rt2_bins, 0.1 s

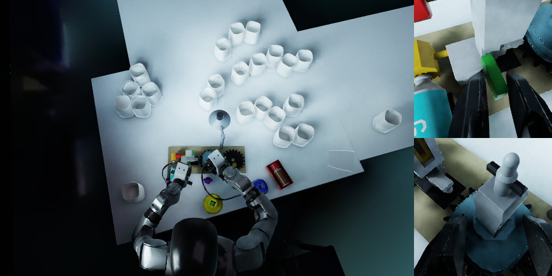R 362 -41 46, 59 48 -65, 64 -77 1, 49. L 330 65 39, 76 -30 -57, -36 -93 2, 18. Camera 77 -22 1150, 33 0 -94, -1 -100 0

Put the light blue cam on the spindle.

0 128 128 128 128 128 128 96 128 128 128 128 128 129 211
